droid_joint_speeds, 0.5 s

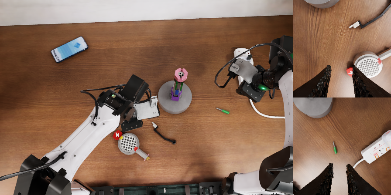R joints -15 93 85 -74 -13 -65, 321 -297 185, 19 18 -96, 77 -64 3, 20. L joints -35 90 66 -55 1 43, 259 71 116, 14 -12 -98, -97 -22 -12, 37. Camera 33 24 906, 35 0 -94, -4 -100 -1

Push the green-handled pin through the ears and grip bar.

[-0.01, -0.01, -0.01, 0.01, -0.01, 0.00, 0.80, -0.26, 0.22, 0.10, -0.01, -0.01, 0.43, 0.60]
